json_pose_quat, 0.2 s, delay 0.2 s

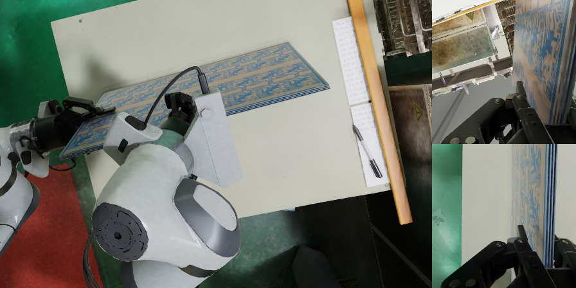R 524 350 1134, 37 -2 -93, -80 -52 -30, 25. L 443 535 988, 56 -83 0, 79 54 30, 27. Camera 580 282 1867, -13 2 -99, 33 -94 -6
{"right": {"position": [0.524, 0.350, 1.134], "rotation": [0.082, -0.855, 0.483, -0.168], "gripper": 0.025}, "left": {"position": [0.443, 0.535, 0.988], "rotation": [0.668, 0.421, 0.568, -0.234], "gripper": 0.027}}

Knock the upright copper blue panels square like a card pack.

{"left": {"position": [0.451, 0.530, 0.993], "rotation": [0.670, 0.423, 0.565, -0.232]}}
